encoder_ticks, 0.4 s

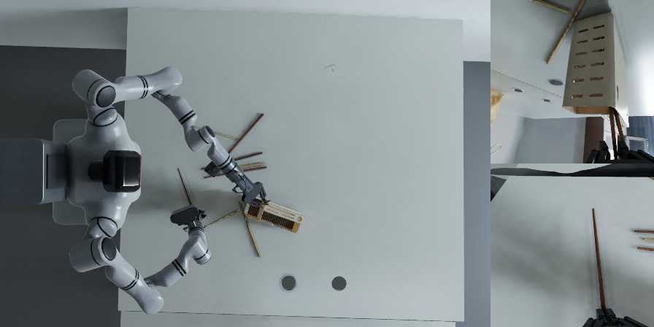R joints 25 93 -124 -84 -111 -74 102, 236 -156 39, -12 32 -94, 94 35 0, 6. L joints -43 -114 126 73 157 17 -25, 489 -112 215, 63 -68 -38, 70 71 -11, 17. Camera 363 2 1999, 4 1 -100, 100 0 4
2337,3106,641,1094,781,1208,3204,6,1558,756,3487,2873,3835,2242,1760,17

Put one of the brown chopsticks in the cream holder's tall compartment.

2340,3074,659,1062,805,1207,3137,0,1555,797,3509,2938,3822,2298,1762,18
